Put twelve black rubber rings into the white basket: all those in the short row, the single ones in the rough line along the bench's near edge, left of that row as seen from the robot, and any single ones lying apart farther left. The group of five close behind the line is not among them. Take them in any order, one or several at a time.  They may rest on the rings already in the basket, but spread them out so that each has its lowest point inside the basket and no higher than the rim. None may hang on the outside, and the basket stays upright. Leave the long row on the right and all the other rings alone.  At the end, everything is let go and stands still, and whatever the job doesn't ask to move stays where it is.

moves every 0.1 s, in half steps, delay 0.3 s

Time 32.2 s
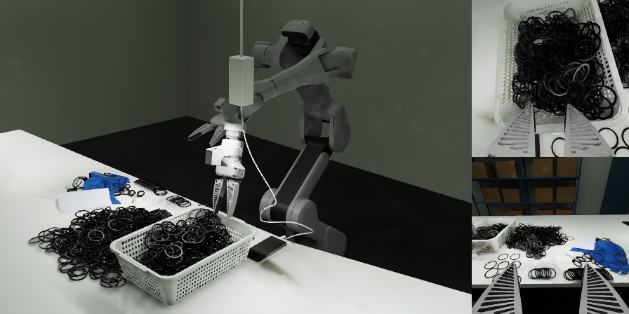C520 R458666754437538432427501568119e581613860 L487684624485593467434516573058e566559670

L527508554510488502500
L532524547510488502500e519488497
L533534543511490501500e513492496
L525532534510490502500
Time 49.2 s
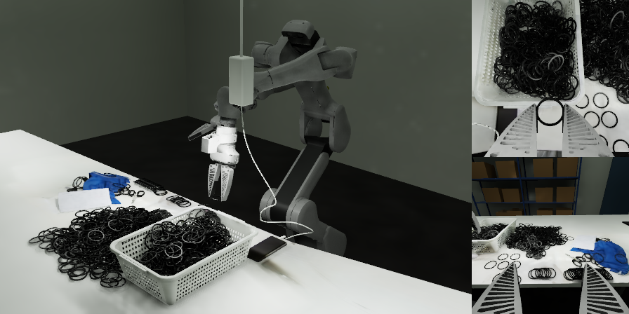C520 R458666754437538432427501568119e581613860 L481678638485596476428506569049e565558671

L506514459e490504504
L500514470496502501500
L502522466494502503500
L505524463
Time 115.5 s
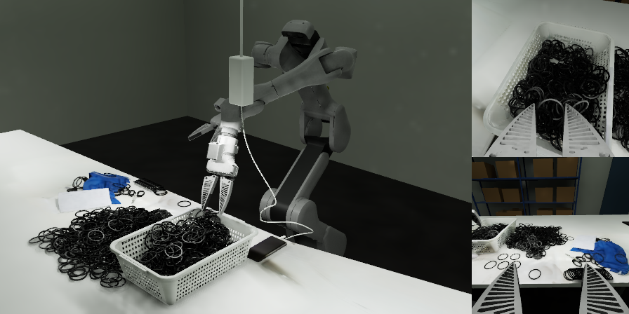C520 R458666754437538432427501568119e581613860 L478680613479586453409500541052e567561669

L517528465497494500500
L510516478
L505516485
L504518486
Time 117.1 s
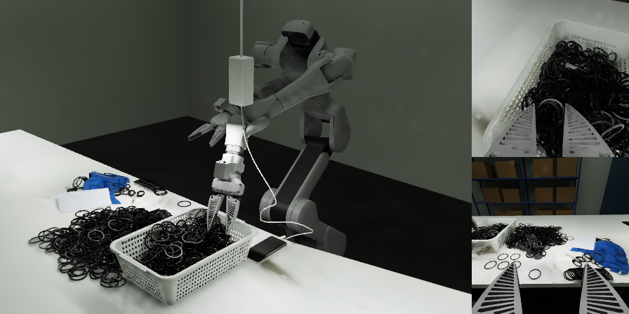C520 R458666754437538432427501568119e581613860 L482690602480585451407500537052e566568668

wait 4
L500488503500500500514
L498478504500500500509
L487456533500500500505
L476442562
L471448569503504503500
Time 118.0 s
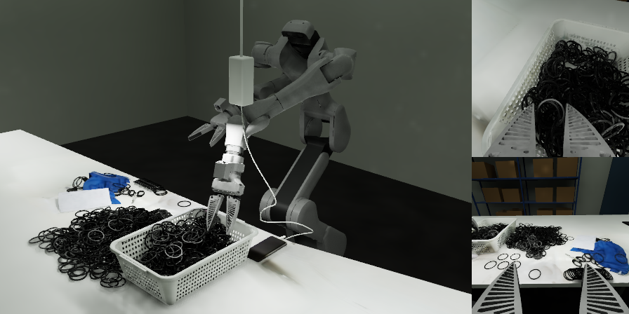C520 R458666754437538432427501568119e581613860 L482689602481585450407501538060e566567668

L474462561503508500500
L477478561504508499500
L473488565504508499500
L475496568504508499500
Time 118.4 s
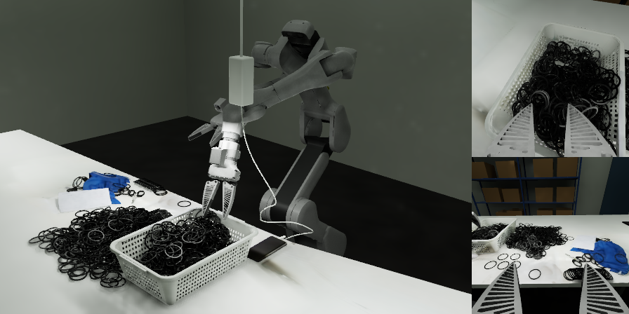C520 R458666754437538432427501568119e581613860 L478681614480585452409501541060e567562669

L475496568504508499500
L475496568503510497500
L472496568503510497500
L474496569504510499500
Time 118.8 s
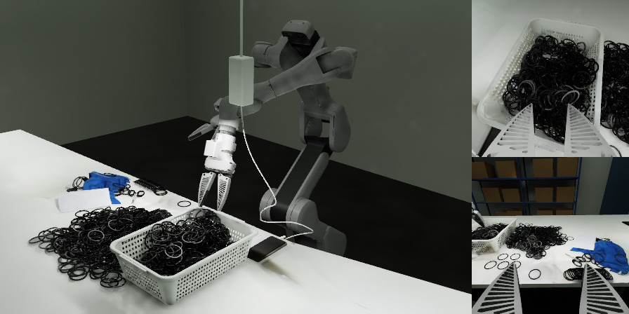C520 R458666754437538432427501568119e581613860 L474680627478587455412502547060e565559670

L475496568504510499500
L477496567504510499500
L475496568504510499500
L477498570504510496500e475488523
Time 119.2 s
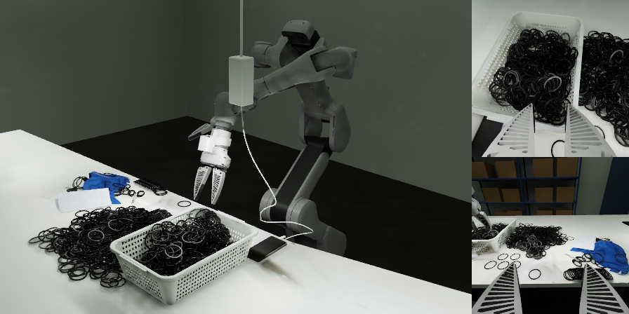C520 R458666754437538432427501568119e581613860 L469680640476588459416502554060e562558673

L477498570504512496500e473488524
L474500567503512497500
L475504568504512496500
L477510570506512497500
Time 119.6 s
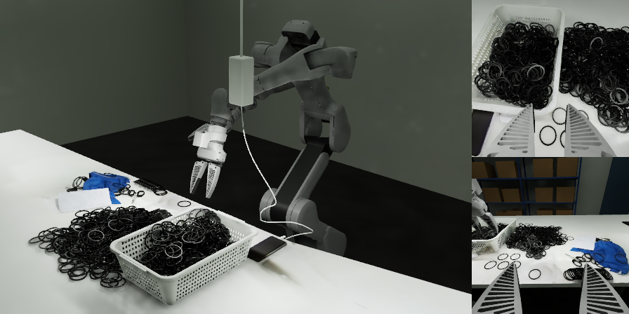C520 R458666754437538432427501568119e581613860 L464680653475589463420502560060e558557676

L480518567506512497500
L480524567504512496500
L480526567504512496500
L480532564506512497500
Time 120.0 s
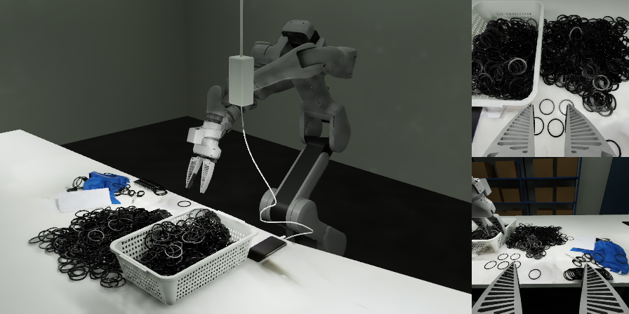C520 R458666754437538432427501568119e581613860 L459681666473590467426502567060e553558680

L481534563506512497500
L481536560504510496500
L479538560503512497500
L479538560503512497500
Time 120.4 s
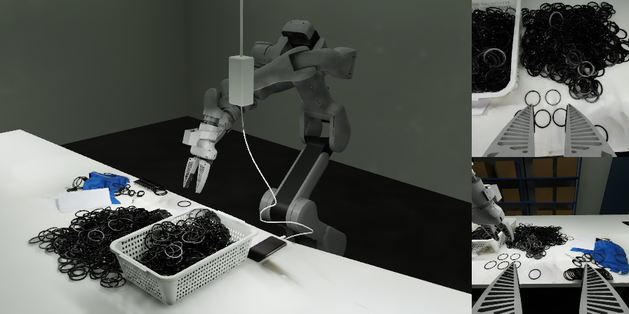C520 R458666754437538432427501568119e581613860 L456687678473592472432502573060e548561684

L480538558504512496500
L480538558504512496500
L480538558503510497500
L481538560504510499500
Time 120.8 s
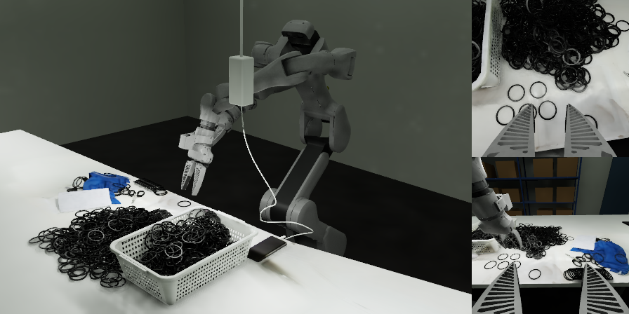C520 R458666754437538432427501568119e581613860 L452695689473593476438502578060e543566689

L481540560504510499500
L481540557503510497500
L483536553503510497500
L489524539503506497500e489532518
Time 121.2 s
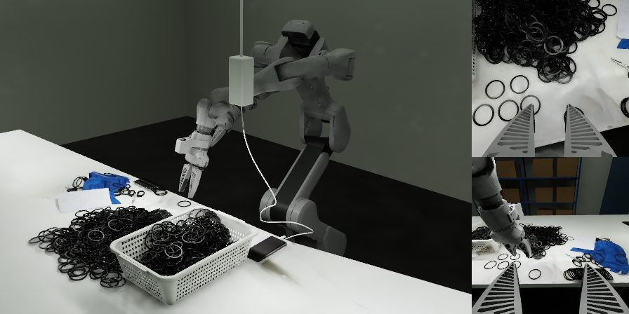C520 R458666754437538432427501568119e581613860 L447702700472594480443500582060e538572695

L493522528501504499500e492532512
L496526525
L496524525501504499500
L495518521
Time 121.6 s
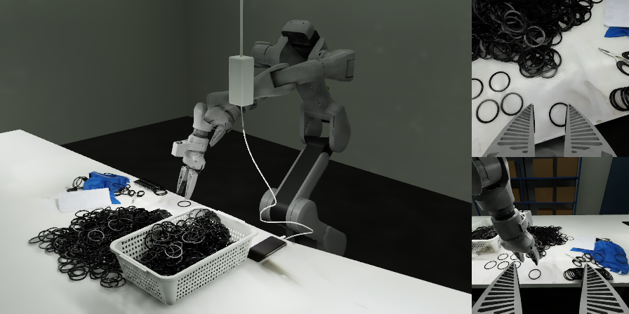C520 R458666754437538432427501568119e581613860 L445707707472595483447500585060e535578700

L496514517
L498512513
L498512507
L497512503
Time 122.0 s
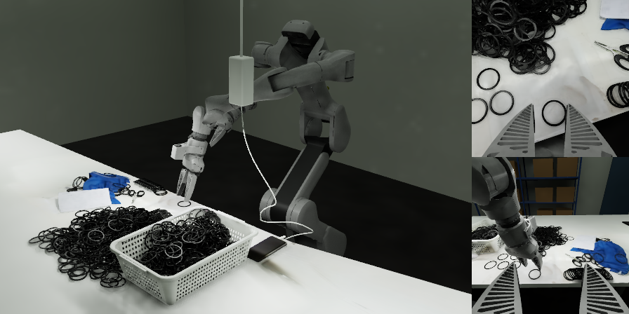C520 R458666754437538432427501568119e581613860 L444711712473595484449500586060e534582704

L498512504
L501510504
L501510504
L499506501
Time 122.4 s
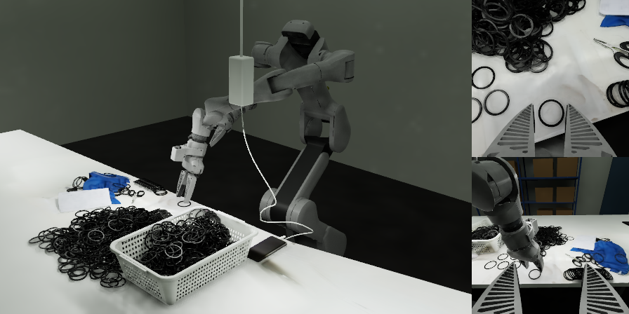C520 R458666754437538432427501568119e581613860 L443714712473595484449500586060e533583705

hold
hold
hold
hold
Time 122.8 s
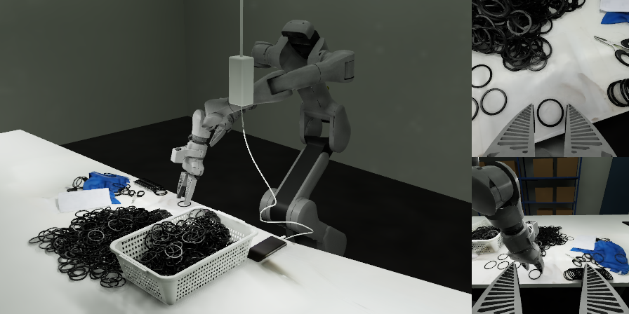C520 R458666754437538432427501568119e581613860 L443715713473595484449500586060e533585706

L501504501
L501508501
L501512501
L500510500
L500508500
L497508500
